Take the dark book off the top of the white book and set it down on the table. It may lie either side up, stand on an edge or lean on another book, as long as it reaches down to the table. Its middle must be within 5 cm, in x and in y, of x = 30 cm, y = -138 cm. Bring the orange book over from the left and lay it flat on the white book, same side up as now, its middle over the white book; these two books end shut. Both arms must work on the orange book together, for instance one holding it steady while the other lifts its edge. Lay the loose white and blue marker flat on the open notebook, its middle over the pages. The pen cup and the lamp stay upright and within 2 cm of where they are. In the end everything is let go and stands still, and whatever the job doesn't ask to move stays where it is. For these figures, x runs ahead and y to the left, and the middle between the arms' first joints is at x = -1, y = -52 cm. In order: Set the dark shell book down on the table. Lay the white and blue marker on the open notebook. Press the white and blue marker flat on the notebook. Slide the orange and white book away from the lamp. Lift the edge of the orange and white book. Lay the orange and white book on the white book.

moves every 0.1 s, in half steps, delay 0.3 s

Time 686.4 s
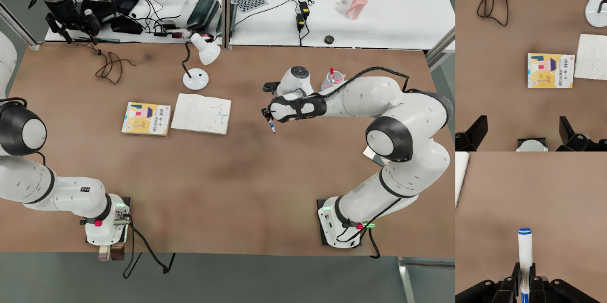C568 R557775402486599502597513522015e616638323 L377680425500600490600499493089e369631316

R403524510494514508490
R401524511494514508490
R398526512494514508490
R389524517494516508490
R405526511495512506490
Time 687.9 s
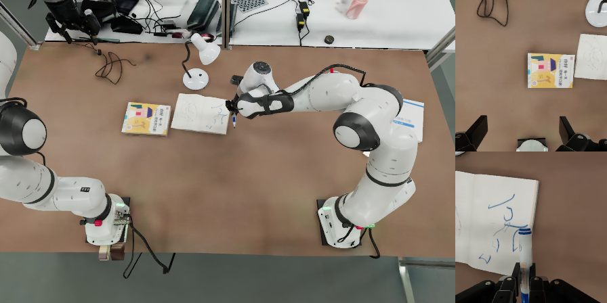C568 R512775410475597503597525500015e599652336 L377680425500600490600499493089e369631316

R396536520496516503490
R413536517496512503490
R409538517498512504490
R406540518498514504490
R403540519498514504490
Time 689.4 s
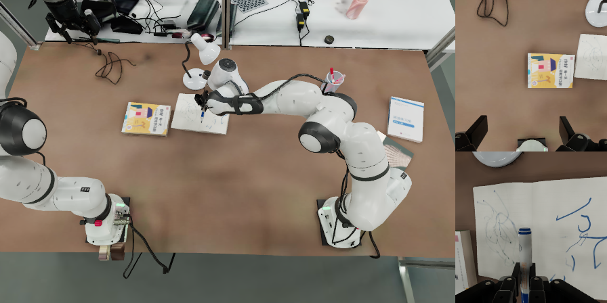C568 R477777418469595504594531487015e582672342 L377680425500600490600499493089e369631316

R469538500
R474538498
R481536497
R484536496
R487534496
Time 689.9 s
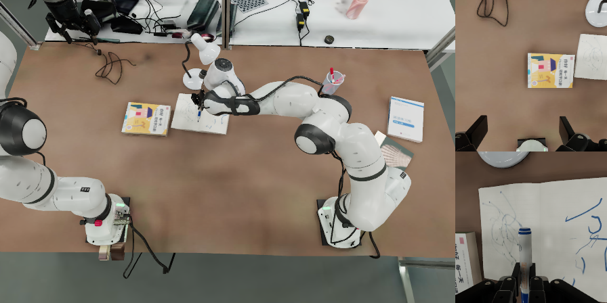C568 R473777419469595505594531486015e580676342 L377680425500600490600499493089e369631316

R487534496
R487532496
R490524497
R493512501
R498500504
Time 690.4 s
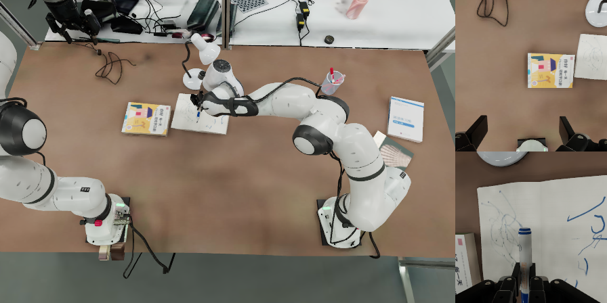C568 R472779418470595505594530485015e579678343 L377680425500600490600499493089e369631316

R500492504
R503490504
R503494499
R504496497
R504498496
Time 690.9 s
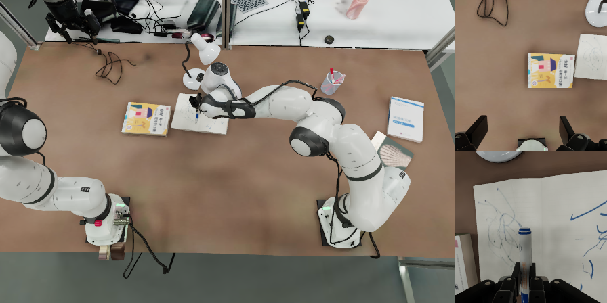C568 R471782419470595506594530484015e577681343 L377680425500600490600499493089e369631316

R504498496
R504498496
R504498496
R504498496
R504520496
R504544496
R504566497
R500582500
R496582504
R493578505
R489554508
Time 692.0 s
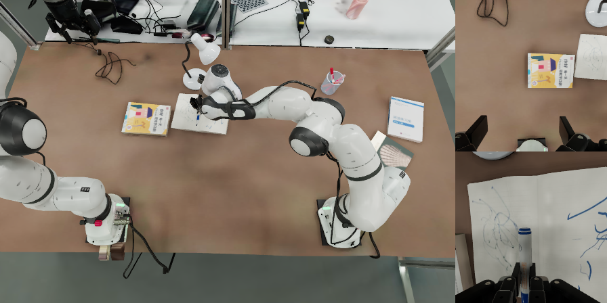C568 R472786417471596505594529484015e577681343 L377680425500600490600499493089e369631316

R487532509
R484514510
R484504510
R484504510500496504515
R485506508500496504515
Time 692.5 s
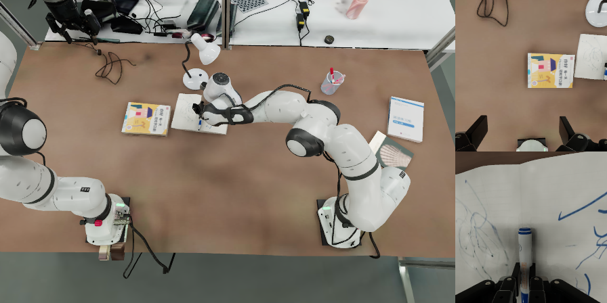C568 R473796417472596505594529483015e576686344 L377680425500600490600499493089e369631316

R486508506501496503515
R488510505499496502506
R492508503
R496506500
R499506497
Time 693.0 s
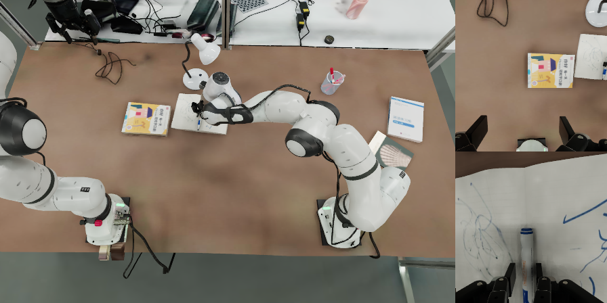C568 R472796418471595506594530484030e575687345 L377680425500600490600499493089e369631316

R502504496
R502504496
R502504496
R502504496
R502468496
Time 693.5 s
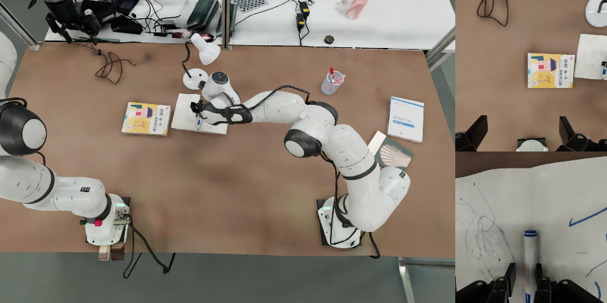C568 R471796419470595505594530485030e575689345 L377680425500600490600499493089e369631316

R502432496
R502388496500500500532
R504348496500500500532
R510368494498502499530
R516404490498502499516
R520450487
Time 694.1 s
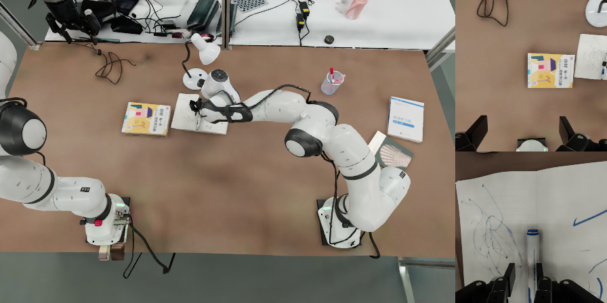C568 R470791419470595505594531485038e576687345 L377680425500600490600499493089e369631316

R520482487
R519494485496504498500
R517490488
R513486491
R512484493
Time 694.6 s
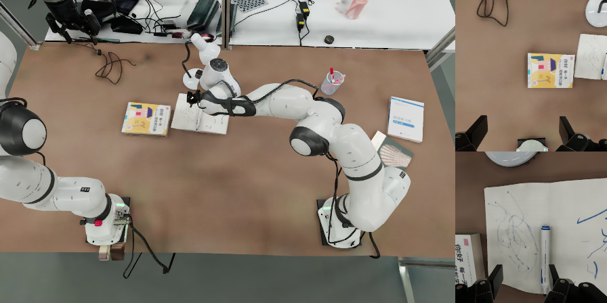C568 R469779419469595505594531486061e577680343 L377680425500600490600499493089e369631316

R511490492
R507496495
R504504497
R499506502
R496508504
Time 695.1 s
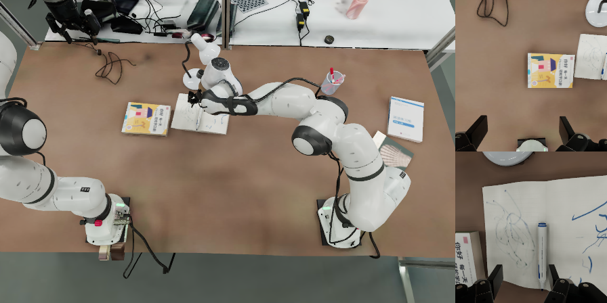C568 R471776418470595504594531485061e578678342 L377680425500600490600499493089e369631316

R496504504
R495502506
R495502506
R496502504
R496504504
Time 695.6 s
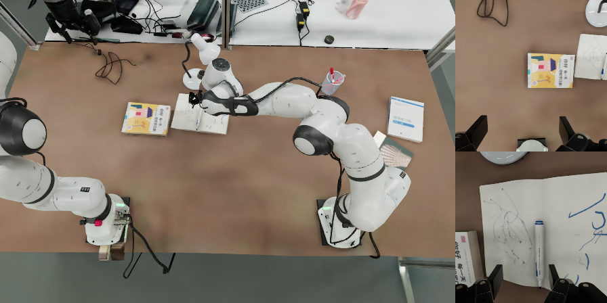C568 R472776418470595504594531485061e578677342 L377680425500600490600499493089e369631316

R496504504
R496504504
R491506491501498498500e493506496
R479512452499488493500e487502487
R461520389499472484500e477496471
R450532312500454473500e466490452
R447540242503436463500e458480432
R468530294502448470500e468480444
R489528265505440462500e469470431
R521524238511428454500e474460418
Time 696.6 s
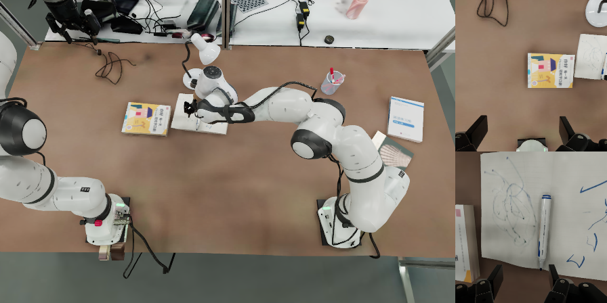C568 R464781397478597499597522501061e575677337 L377680425500600490600499493089e369631316

R532512300510442462500e486460437
R547504260517430457500e485450417
R574496238526414453500e488442398
R574490302524432461500e497448420
R588482278531420460500e500444402
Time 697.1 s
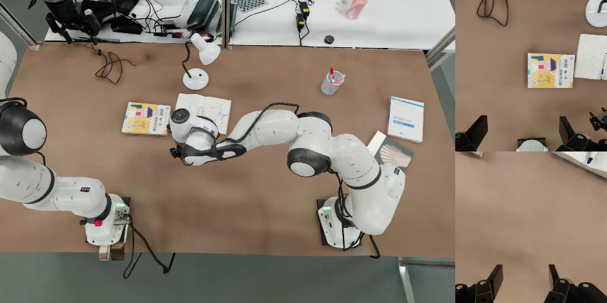C568 R459788351499600497592502539061e567675323 L377680425500600490600499493089e369631316

R607470279543408459500e506440389
R625456265557392457500e513436375
R600456331546416469500e518446402
R599440341553414475500e525444396
R593424363561410481500e535442397
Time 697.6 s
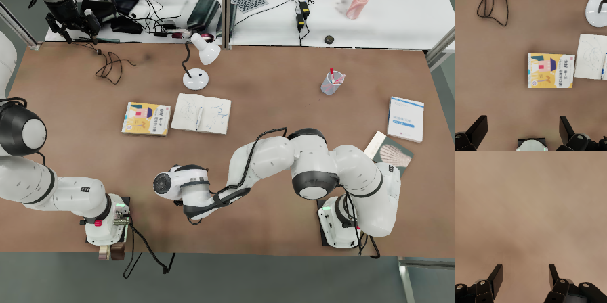C568 R469789309519596518561474574061e564671308 L377680425500600490600499493089e369631316

R589406357569400487500e546442393
R583390342573396496500e555440389
R572376341573398505500e562440392
R560370356567408513500e567442406
R550372377559420520500e566446426
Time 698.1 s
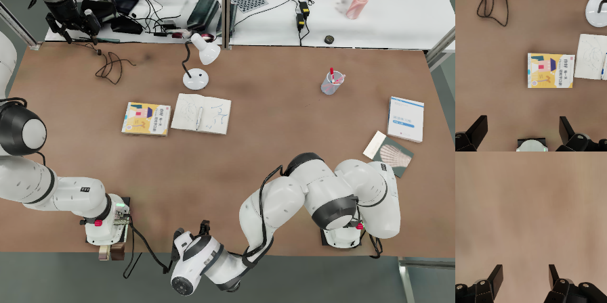C568 R486780267506578562502438578061e566664285 L377680425500600490600499493089e369631316

R537384402549434522500e561452445
R527400433539448521500e551460465
R515424465528464516500e539466484
R505446494519478512500e529474496
R498460513512488508500
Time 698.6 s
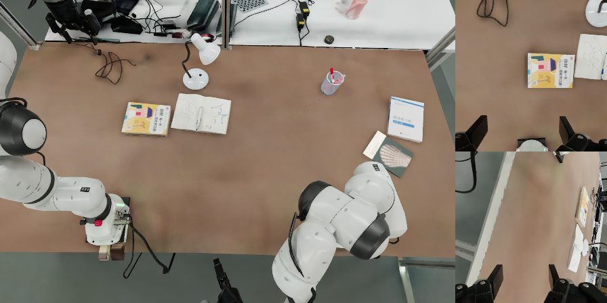C568 R496762238464553577477415548061e574658269 L377680425500600490600499493089e369631316

R495468520510492507500
R495470520509494504500
R497470519509494504500
R497470519509494504500
R499474515507494504500
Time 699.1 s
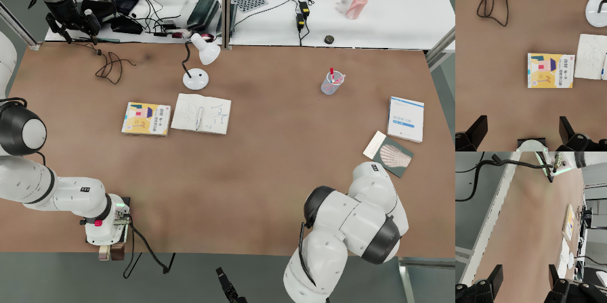C568 R497759235457549576476413543061e577656266 L377680425500600490600499493089e369631316

R501480512505496503500
R502486505
R502494501
hold
R497504496
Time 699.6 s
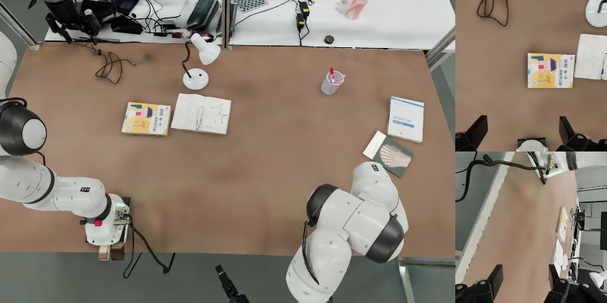C568 R497756237455545577478411539061e578655267 L377680425500600490600499493089e369631316

R497506496
R497506496
R497506496
R497506496
R497506496
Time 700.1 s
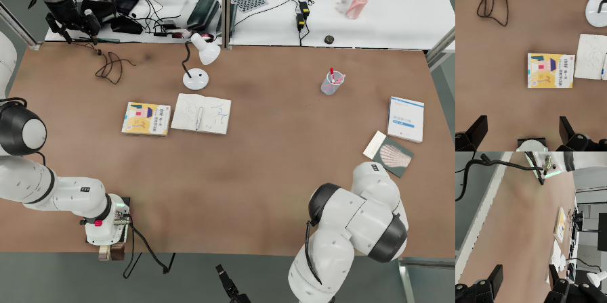C568 R497755237454545577477410538061e579654267 L377680425500600490600499493089e369632316

R497506496
R498506495
R498506495 L504510506e500500504
R497506496 L511536523e502504514
R497504496 L522576546e504508529
R496502498 L538626572503500499500e506512546
L557676588e511520563
L570716593503498499500e516526575
L579744584e522532582
L581758567504498502500e527536585
L578760545e532540580
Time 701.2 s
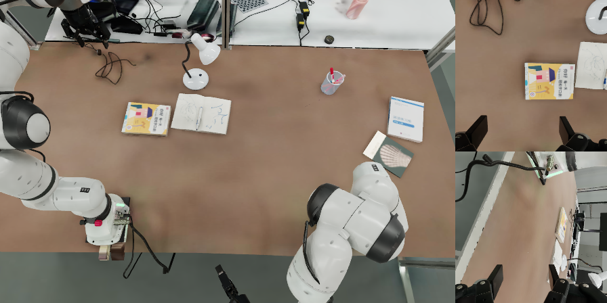C568 R497755237454545577477411539061e578655267 L383701437501600492600498491089e370634323

L573752523504498502500e532542574
L564734502505498503500e534540566
L555708489505496503500e533538554
L541676480505496503500e531534545
L529634477505498503500e527526531
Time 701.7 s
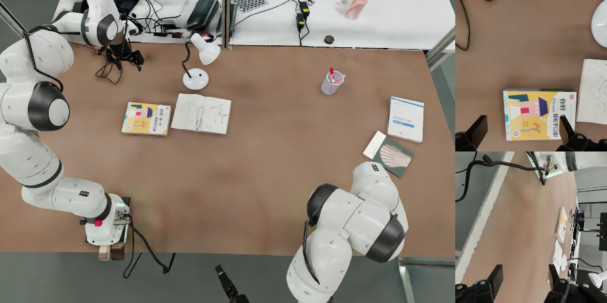C568 R497755237455545577477411539061e578655267 L398750446501600493600498490089e375641339

L516586481e518516518
L508540488e511506505
L500510496
L498496499
L496494498
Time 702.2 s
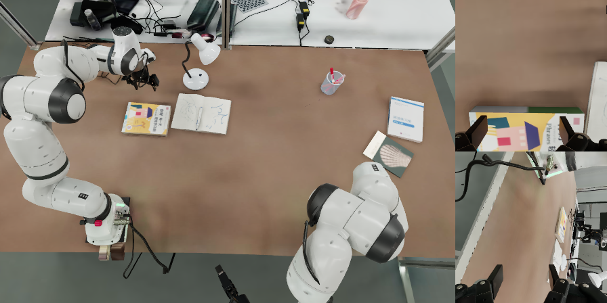C568 R497755237455545577477411539061e578655267 L404777443501600495599499490089e379647347

L499494497
L499494497
L500494496
L498494495
L498496495
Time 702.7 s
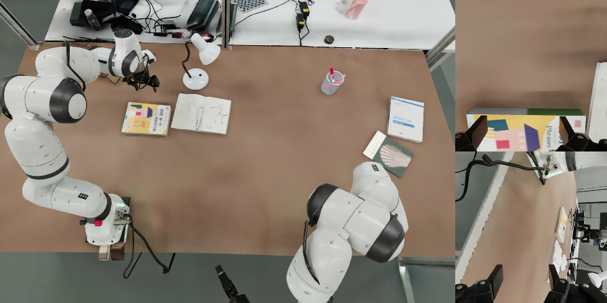C568 R497755237455545577477411539061e578655267 L404778443501600495600499490089e380648347

L496498494
L496500496
hold
hold
hold
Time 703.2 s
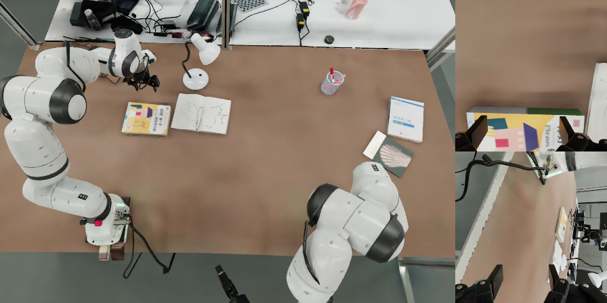C568 R497755237455545577477411539061e578655267 L405777442500600496600499491089e380647346

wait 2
L500530504
L502560505500502500500
L504566506
L504588506497504501500
L506600510
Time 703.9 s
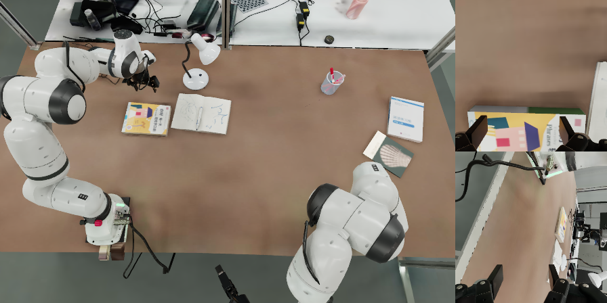C568 R497755237455545577477411539061e578655267 L404778442500600497600500491089e380648347

L505588512
L508590515
L507590517
L507572517
L505556516
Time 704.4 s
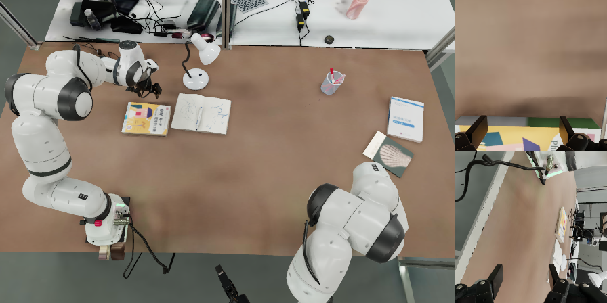C568 R497755237455545577477411539061e578655267 L404792441499600496600500490089e381652352

L505534509
L504518504
L503510495
L502508487
L501508476
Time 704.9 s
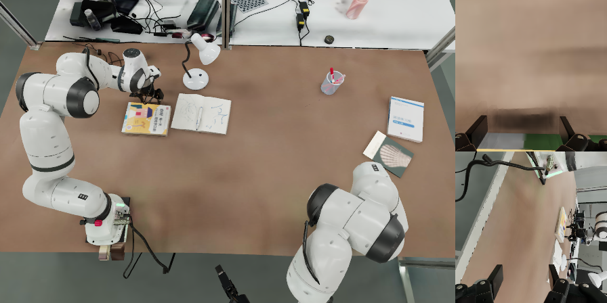C568 R497755237455545577477411539061e578655267 L404801441499600496599500490089e383657356

L498506468
L492500454500498500500
L486494442500492500500
L478490427500482500500
L470490407497472501500
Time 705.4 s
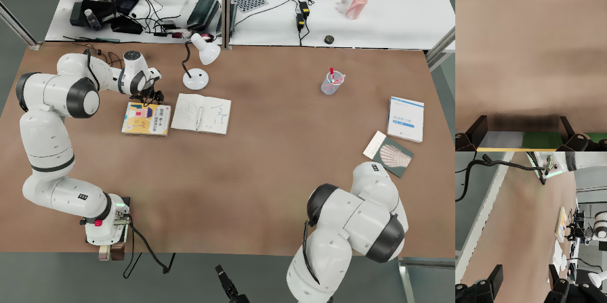C568 R497755237455545577477411539061e578655267 L404803438500600496599500490089e383656355

L467494390496466500500
L468494379496462500500
L474496373495460497500
L479496367495458497500
L488496367495458497500
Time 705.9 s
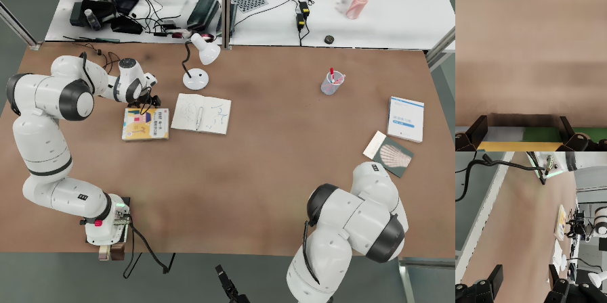C568 R497755237455545577477411539061e578655267 L401802429499600499600501502089e382651351

L494496368495456497500
L500496369495456497500
L505496373496456496500
L510496376496458496500
L512498377496458496500
